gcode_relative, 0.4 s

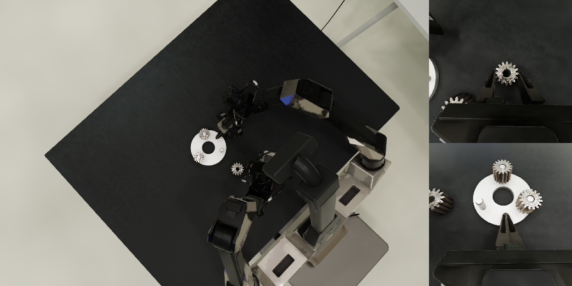R 416 35 18, 0 83 -56, 100 1 0, 0. L 233 -34 23, 36 -61 -71, -86 -51 0, 43. Camera 284 153 1145, 11 -8 -99, -69 -72 -2

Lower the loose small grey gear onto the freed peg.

T2 G91 G1 X0.7 Y-1.7 Z13.1 A-0.3 B-0.2 C-0.1 S0.0
